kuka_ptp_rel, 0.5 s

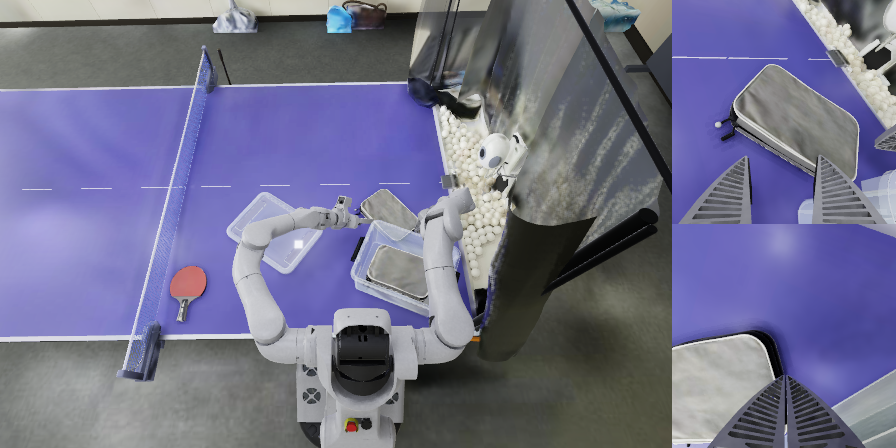R joints 47 5 138 -63 -87 -55 -16, 589 -305 77, 15 19 -97, -89 -41 -22, 0. L joints -34 29 120 -76 -126 15 3, 631 -60 102, 37 -57 -73, -40 -81 43, 74. Camera -145 45 1517, 47 1 -88, 0 -100 -2

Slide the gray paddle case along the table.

R: PTP_REL {A1 -0.27, A2 -0.13, A3 0.50, A4 0.34, A5 1.01, A6 0.90, A7 -1.06}
L: PTP_REL {A1 2.01, A2 -1.77, A3 -0.19, A4 2.45, A5 1.35, A6 -2.45, A7 -1.42}
L: GRIP(73.6)
